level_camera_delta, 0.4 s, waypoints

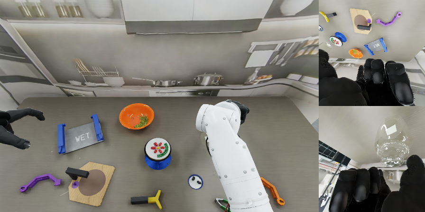R 249 509 440, -17 94 29, -87 0 -50, 79, tips -45 -110 179, -50 -209 178, -13 -137 112, 1 -131 102, 13 -132 90. L -359 385 260, 62 78 -5, -25 27 93, 94, tips -39 102 184, -38 216 180, 2 139 117, 13 138 106, 27 128 86. Camera 696, 0 70 71, 100 1 0

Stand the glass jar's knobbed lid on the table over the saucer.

R500522498500500500502t500500500i501501500 L501500500500500500500t500500500
